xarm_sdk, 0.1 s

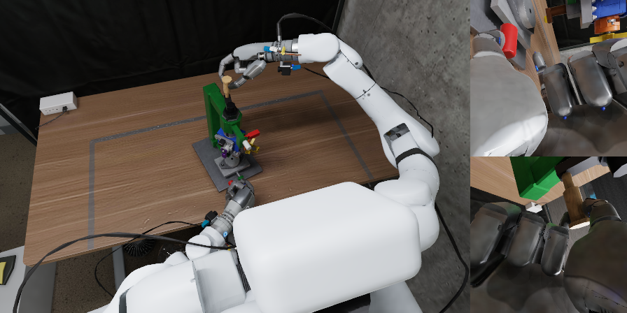R 546 -31 383, -24 60 -76, -93 -37 0, 18, tips -59 -150 230, -57 -178 232, -30 -144 134, -9 -147 131, 10 -154 122. L 370 -5 79, 95 7 -31, 20 -89 41, 43, tips -65 141 225, -63 195 226, -30 153 127, -9 155 124, 10 161 115. Camera -82 119 993, 52 -14 -84, -27 -96 0
right.set_servo_cartesian([545.9, -30.7, 382.8, 179.7, 40.1, -68.7])
right.set_gripper_position(157)
right.move_thumb(-58.9, -150.2, 229.9)
right.move_index(-57.4, -177.6, 231.7)
right.move_middle(-29.8, -144.3, 134.0)
right.move_ring(-9.1, -147.0, 130.5)
right.move_little(10.1, -153.5, 122.3)
left.set_servo_cartesian([369.6, -4.5, 78.9, 127.5, -59.0, 61.1])
left.set_gripper_position(384)
left.move_thumb(-64.6, 141.4, 224.9)
left.move_index(-63.3, 195.2, 226.2)
left.move_middle(-29.9, 153.3, 127.3)
left.move_ring(-9.1, 154.9, 123.8)
left.move_little(10.2, 161.0, 115.4)

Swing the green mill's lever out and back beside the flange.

right.set_servo_cartesian([546.0, -30.7, 382.7, 179.7, 40.1, -68.6])
right.set_gripper_position(71)
right.move_thumb(-59.0, -150.0, 230.0)
right.move_index(-57.4, -177.5, 231.7)
left.set_servo_cartesian([365.8, 11.5, 73.7, 127.0, -58.9, 61.5])
left.set_gripper_position(401)
left.move_thumb(-64.6, 141.8, 224.8)
left.move_index(-63.0, 194.4, 226.1)
left.move_ring(-9.1, 155.0, 123.7)
